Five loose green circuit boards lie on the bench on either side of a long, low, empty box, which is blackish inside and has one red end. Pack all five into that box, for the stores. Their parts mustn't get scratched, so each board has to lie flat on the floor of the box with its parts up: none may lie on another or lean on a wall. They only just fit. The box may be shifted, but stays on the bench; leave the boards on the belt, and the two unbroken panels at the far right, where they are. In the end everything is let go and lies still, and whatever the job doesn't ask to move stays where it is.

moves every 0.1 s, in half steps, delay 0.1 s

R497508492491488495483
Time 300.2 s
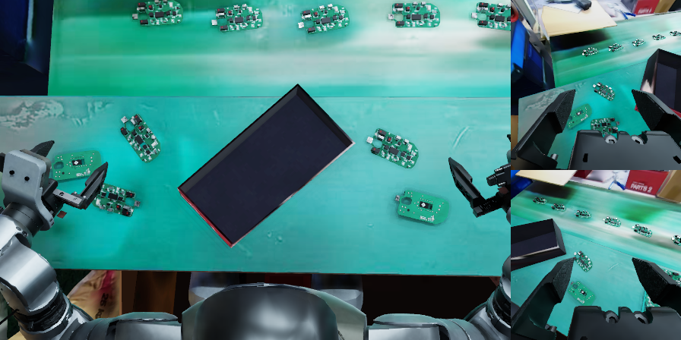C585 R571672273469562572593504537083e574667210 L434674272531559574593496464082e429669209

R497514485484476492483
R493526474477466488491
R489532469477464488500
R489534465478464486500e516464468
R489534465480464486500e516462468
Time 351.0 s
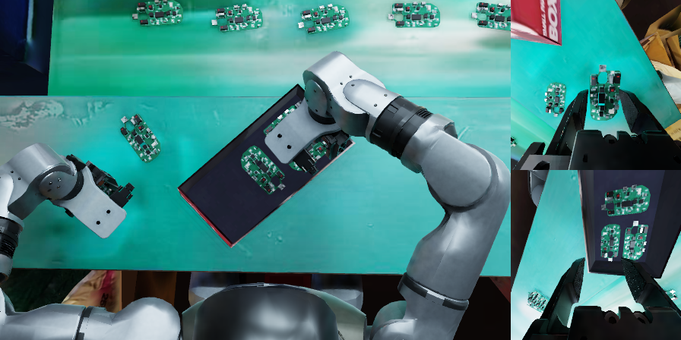C585 R522689275498596473440520577051e552625257 L434695254512597481431494428043e422632224

R557480480508494506515 L511470497496528503490
R565486479508494506515 L517470497495528502490
R565490482510494507508 L519474498496528500490
R563490483510492507500 L523478498496528500490
R565490482510492507500 L526480498496528503490
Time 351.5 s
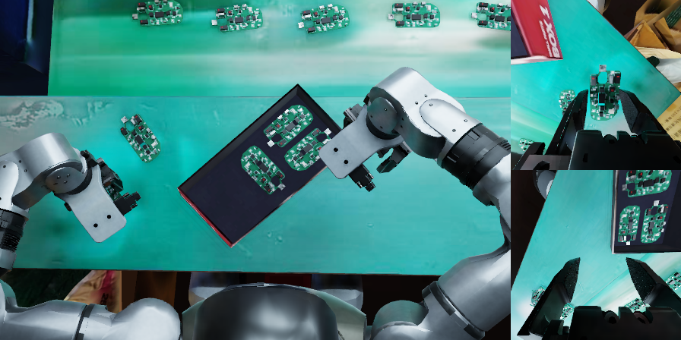C585 R537685271493598480439512578065e567621246 L437689254504597477417491446043e423631227

R563490483508494506500 L528482498496528503490
R557492484510494507500 L537484499496532503490
R553492484510492507500 L543488499496536503490
R532496490506494505500 L549492500495540504490
R512500495504494502500 L546500494492540507490
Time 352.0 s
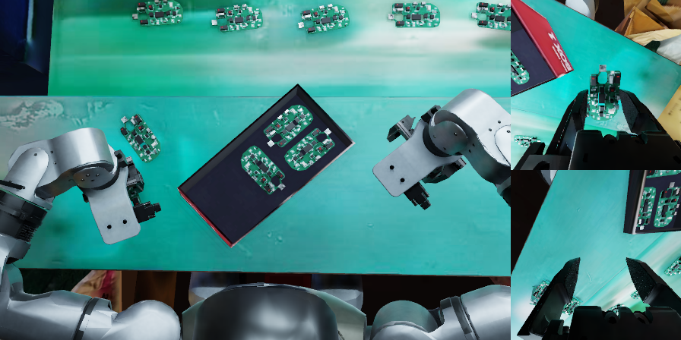C585 R551683268488599488438502578065e575621236 L447684257495598479405489472043e425631233

L544508489489540508490
L543510491491540509490
R496500498 L543508495495542509490
R496500498 L544504498498542508490
L543504499498540508490
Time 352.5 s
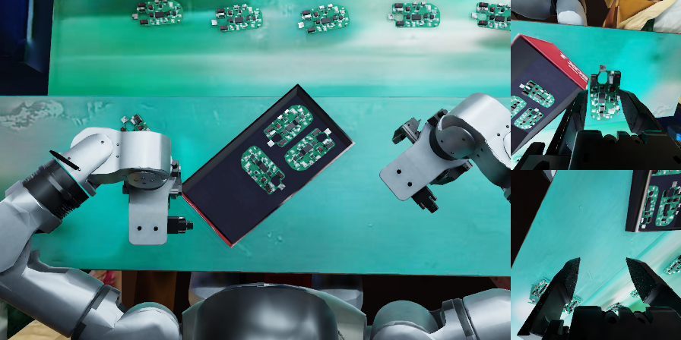C585 R551683268489599488437502578065e575622234 L459685256483596480402484507043e432630244

L543504499498540508490
L543504499498540508490
L544502502501542507490
L544502502501540507490
L541502503501538507490e561480531
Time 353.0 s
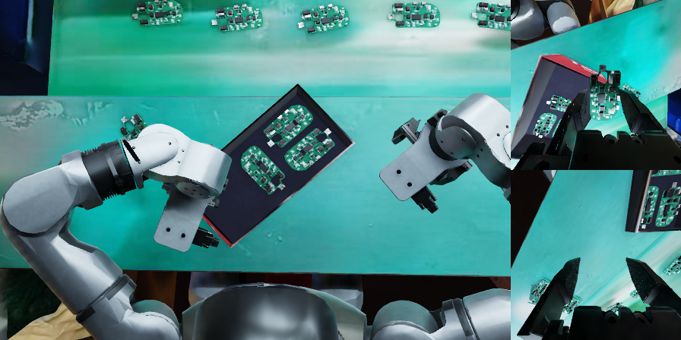C585 R551683268488599488437502577065e575622234 L470685256473596488411480541043e442628253

L526502502502526505490e546476519
L519504503500520504490
L517506502498518504490
L521504502500518504490
L518500505503514504490e536476505
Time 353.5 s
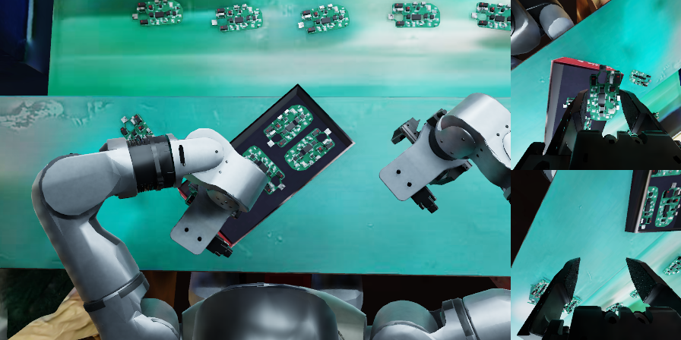C585 R551683268488599488437502577065e575622234 L477685256469595494422478558043e451625258

L512500506504510502490e531470500
L509502505501512503490
L506506501498514504490
L510504503501518503490
L511502505503518504490e530480498
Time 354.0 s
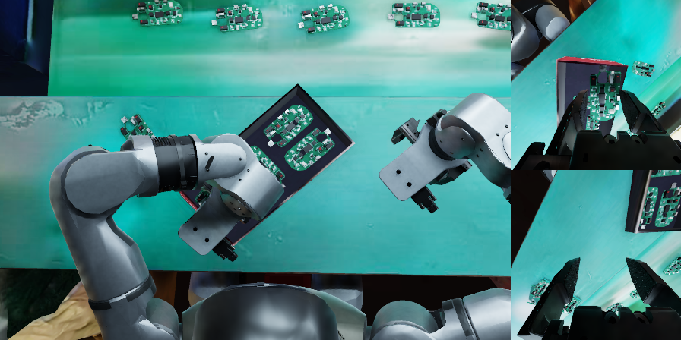C585 R551683268488599488437502577065e575622235 L480685257467594499430476567043e458622258

L509500505502514501490e530474495
L500502504501506503490
L495506502
L496504503
L498502504
